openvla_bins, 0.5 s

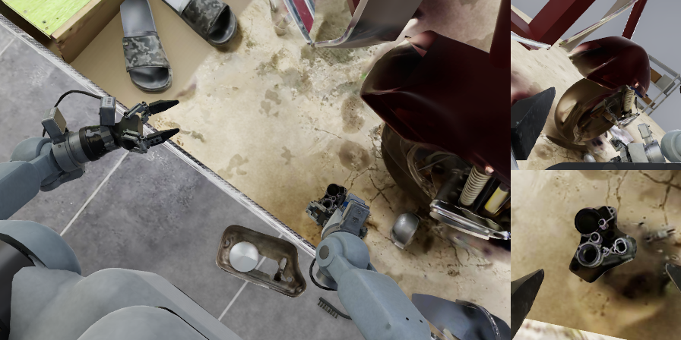R 190 98 1398, 8 -22 97, 90 44 3, 101. L -146 -105 1118, 95 -30 -9, 11 60 -79, 101. Camera 1499, 0 -19 -98

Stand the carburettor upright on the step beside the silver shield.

128 124 141 127 132 129 255 128 128 128 128 128 128 255
